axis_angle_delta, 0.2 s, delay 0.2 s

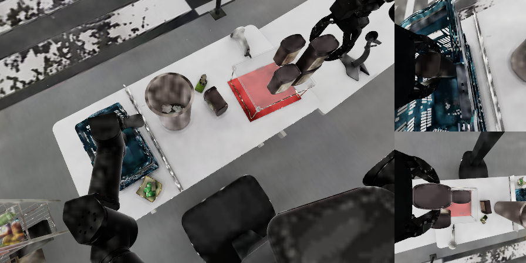R 398 -536 319, 3 25 -97, 99 -13 0, 81. L 625 289 74, 24 21 -95, -95 22 -20, 73. Camera 208 104 956, 25 -16 -95, -54 -84 0

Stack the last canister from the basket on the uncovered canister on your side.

right position: 0.0 0.0 0.0; rotation: -0.53 0.50 0.68 0.1; gripper: 8.1
left position: 0.0 0.0 0.6; rotation: 0.79 -0.10 0.60 0.1; gripper: 5.0
